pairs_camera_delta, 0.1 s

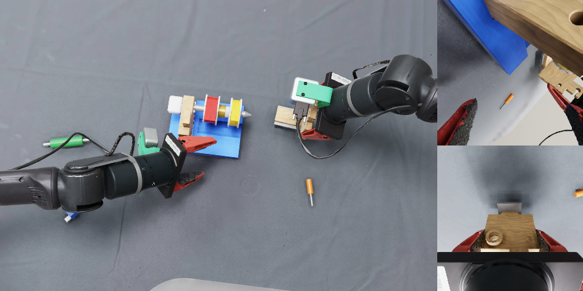R 173 -56 891, -41 11 91, -24 95 -22, 74. L -25 26 860, 77 -16 62, 30 -77 -57, 74. Camera 921, 0 -22 -97

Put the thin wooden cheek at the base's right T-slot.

R: position x=-16 y=+9 z=+0 rotation rx=+0.0 ry=-0.4 rz=-1.9 grip=-41 | L: rotation rx=+0.0 ry=+0.0 rz=+0.0 grip=+1
